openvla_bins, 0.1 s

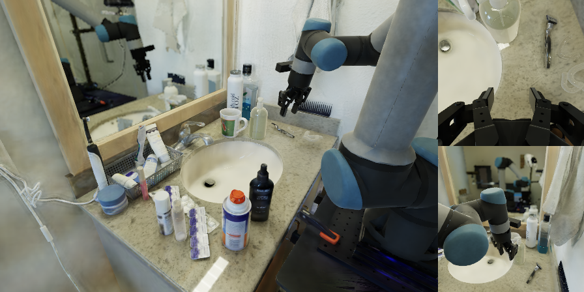R 261 -131 855, -9 76 64, 86 -26 44, 49. Camera 490, 0 -86 -51

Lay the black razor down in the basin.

136 122 146 130 127 129 148
